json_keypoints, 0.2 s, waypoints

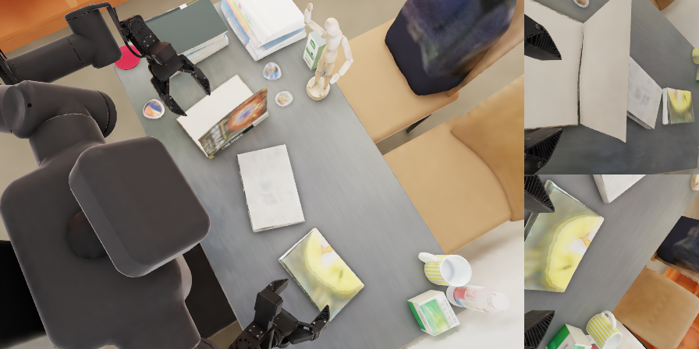R 248 -253 148, 78 13 -62, 45 -80 40, 108. L 218 314 134, 22 -71 -67, -96 -28 -1, 82. Camera 175 -134 1057, 11 20 -97, 88 -48 0
{"right": {"points": [154.4, -267.9, 221.8, 219.2, -201.5, 122.3, 276.2, -304.1, 173.3]}, "left": {"points": [192.5, 399.4, 214.4, 169.4, 300.1, 133.1, 267.3, 328.5, 134.5]}}

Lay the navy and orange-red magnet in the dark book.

{"right": {"points": [154.4, -267.6, 221.8, 219.2, -201.4, 122.4, 276.1, -303.7, 173.3]}, "left": {"points": [110.3, 453.3, 155.1, 120.5, 349.3, 76.9, 203.8, 409.9, 74.9]}}
